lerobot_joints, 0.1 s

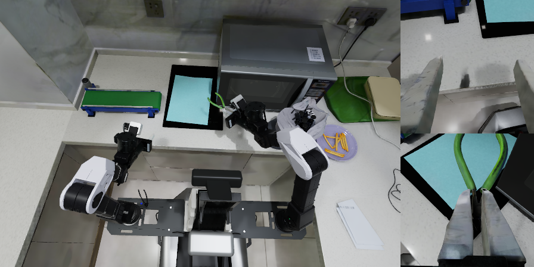R joints 28 115 -54 -38 12 -5, 423 -58 185, 70 60 -38, 65 -76 1, 13. L joints -9 91 -11 -48 -3 -2, 306 283 146, 85 -17 -51, -19 -98 0, 65. Camera -105 49 970, 46 0 -89, 3 -100 2
{"right_j1.pos": 28.1, "right_j2.pos": 115.3, "right_j3.pos": -53.7, "right_j4.pos": -38.0, "right_j5.pos": 11.5, "right_j6.pos": -5.0, "right_grip.pos": 13, "left_j1.pos": -9.3, "left_j2.pos": 91.0, "left_j3.pos": -11.1, "left_j4.pos": -48.1, "left_j5.pos": -3.3, "left_j6.pos": -2.3, "left_grip.pos": 64}

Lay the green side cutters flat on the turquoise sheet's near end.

{"right_j1.pos": 32.7, "right_j2.pos": 121.4, "right_j3.pos": -54.3, "right_j4.pos": -42.7, "right_j5.pos": 7.8, "right_j6.pos": -3.3, "right_grip.pos": 0, "left_j1.pos": -9.3, "left_j2.pos": 91.0, "left_j3.pos": -11.1, "left_j4.pos": -48.1, "left_j5.pos": -3.3, "left_j6.pos": -2.3, "left_grip.pos": 64}
